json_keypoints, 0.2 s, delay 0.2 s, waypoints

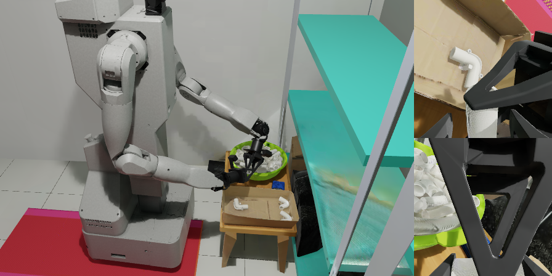R 498 56 169, 71 69 -15, 66 -58 48, 44. L 502 63 178, -18 -71 -68, -73 -36 58, 43. Base. Camera 494 -1392 1350, -12 82 -56, 99 14 0
{"right": {"points": [412.4, -26.9, 187.0, 476.4, 74.2, 153.6, 518.8, 37.1, 184.6]}, "left": {"points": [524.1, 148.0, 259.5, 478.9, 51.3, 196.2, 525.2, 74.0, 159.9]}, "base": [0.0, 0.0, 0.000]}

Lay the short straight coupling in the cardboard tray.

{"right": {"points": [412.4, -27.2, 186.3, 491.0, 61.4, 164.3, 504.2, 49.9, 173.9]}, "left": {"points": [525.1, 147.1, 271.0, 479.1, 50.9, 207.5, 526.0, 73.7, 170.9]}}
